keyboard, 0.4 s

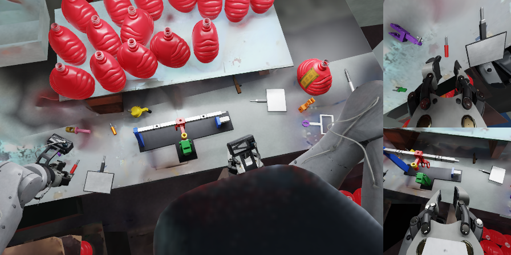R 128 886 228, -34 54 77, 92 3 39, 30. L -408 993 175, 9 96 26, 91 3 -42, 28. Camera 1042, 0 95 32, 100 0 0

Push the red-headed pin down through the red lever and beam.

L> a4 f2 w1 k1 q1
